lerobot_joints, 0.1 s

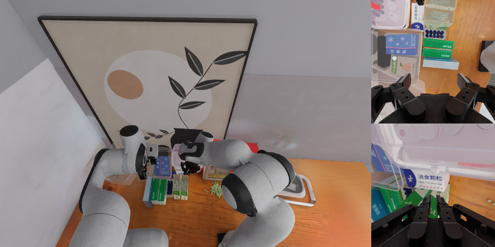R joints 31 6 -7 -142 39 136 -49, 379 9 127, -24 36 -90, -11 -93 -35, 11. L joints 0 -40 -1 -154 -1 113 44, 330 224 316, -1 -1 -100, -100 -1 1, 85. Camera -76 32 1139, 65 -3 -76, -6 -100 -1
{"right_j1.pos": 31.0, "right_j2.pos": 5.9, "right_j3.pos": -7.5, "right_j4.pos": -142.0, "right_j5.pos": 38.9, "right_j6.pos": 135.8, "right_j7.pos": -49.0, "right_grip.pos": 13, "left_j1.pos": 0.3, "left_j2.pos": -40.0, "left_j3.pos": -0.9, "left_j4.pos": -153.9, "left_j5.pos": -0.9, "left_j6.pos": 113.2, "left_j7.pos": 44.1, "left_grip.pos": 100}

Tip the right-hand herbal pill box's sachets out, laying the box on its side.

{"right_j1.pos": 31.1, "right_j2.pos": 7.4, "right_j3.pos": -6.6, "right_j4.pos": -142.3, "right_j5.pos": 40.6, "right_j6.pos": 137.5, "right_j7.pos": -50.3, "right_grip.pos": 14, "left_j1.pos": 0.3, "left_j2.pos": -40.0, "left_j3.pos": -0.9, "left_j4.pos": -153.9, "left_j5.pos": -0.9, "left_j6.pos": 113.2, "left_j7.pos": 44.1, "left_grip.pos": 100}
